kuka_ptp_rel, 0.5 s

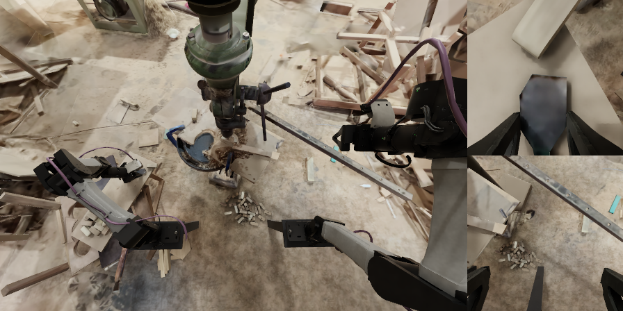R joints -13 74 90 -80 -6 -11, 271 -352 300, 45 1 -89, -1 -100 -1, 90. L joints 49 160 91 -27 22 104, 304 563 -211, 22 -31 -92, -81 -59 1, 37. Camera 64 3 720, 35 -1 -94, -1 -100 1

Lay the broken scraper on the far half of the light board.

L: GRIP(0.0)
